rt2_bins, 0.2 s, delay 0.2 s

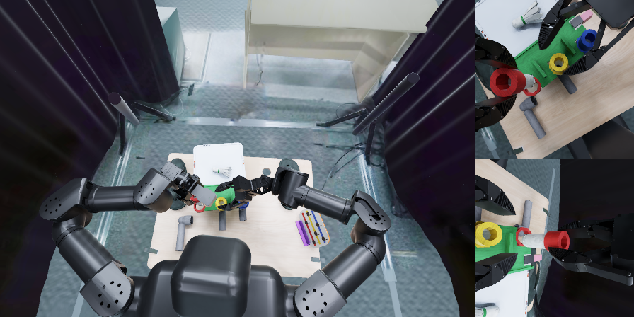R 343 35 257, -15 82 -56, 98 22 5, 60. L 341 125 293, 3 -9 -100, -86 51 -7, 44. Camera 58 -46 1233, 44 1 -90, 5 -100 1

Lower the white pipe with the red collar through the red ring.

0 128 130 127 130 131 124 92 125 128 125 134 127 126 255
